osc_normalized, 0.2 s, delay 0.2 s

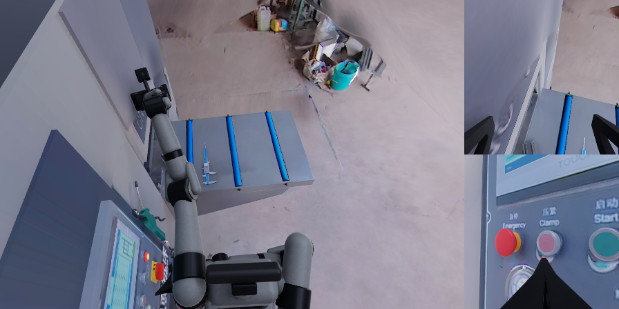R -6 264 268, -53 67 51, 78 63 0, 0. L 668 326 487, 82 29 -50, 34 -94 1, 89. Camera -104 17 1156, 57 0 -82, -4 -100 -2

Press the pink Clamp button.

[-0.019, 0.021, 0.020, 0.000, 0.000, 0.000, 1.00, -0.002, 0.001, -0.001, 0.001, 0.003, 0.002, -0.99]
